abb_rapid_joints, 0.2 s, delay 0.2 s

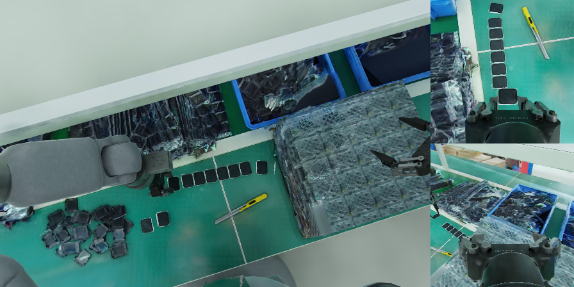R joints -152 42 114 125 56 -25 -49, 306 -393 323, 67 43 -61, 57 -82 4, 92. L joints 134 65 -57 -111 -75 17 15, 344 77 75, -5 -28 -96, -100 8 2, 35. Camera 145 5 1157, 25 -5 -97, -21 -98 0
T_ROB_R: MoveAbsJ [-151.6,42.5,113.8,125.5,56.0,-24.9,-49.0], vmax, fine, tool0;
T_ROB_R: g_MoveTo 92.5;
T_ROB_L: MoveAbsJ [133.9,64.8,-57.1,-111.0,-75.2,17.2,15.5], vmax, fine, tool0;
T_ROB_L: g_MoveTo 35.4;

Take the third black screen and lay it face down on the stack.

T_ROB_R: MoveAbsJ [-152.1,40.2,114.0,127.0,55.3,-25.1,-49.7], vmax, fine, tool0;
T_ROB_R: g_MoveTo 86.8;
T_ROB_L: MoveAbsJ [132.1,61.6,-55.7,-112.4,-73.7,13.6,16.8], vmax, fine, tool0;
T_ROB_L: g_MoveTo 24.2;
